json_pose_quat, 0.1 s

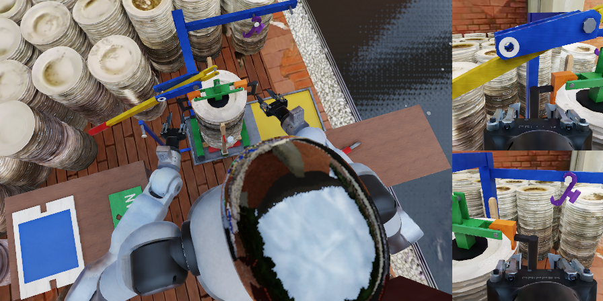R 443 -206 565, 89 20 -41, 23 -97 1, 44. L 452 139 564, 90 -27 -33, -29 -96 1, 43. Camera 50 58 1474, 22 -6 -97, -28 -96 0
{"right": {"position": [0.443, -0.206, 0.565], "rotation": [0.059, -0.835, -0.097, -0.538], "gripper": 0.044}, "left": {"position": [0.452, 0.139, 0.564], "rotation": [0.089, 0.809, -0.114, 0.570], "gripper": 0.043}}

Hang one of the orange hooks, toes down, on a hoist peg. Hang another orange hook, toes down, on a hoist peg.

{"left": {"position": [0.451, 0.135, 0.560], "rotation": [0.087, 0.811, -0.121, 0.566]}}
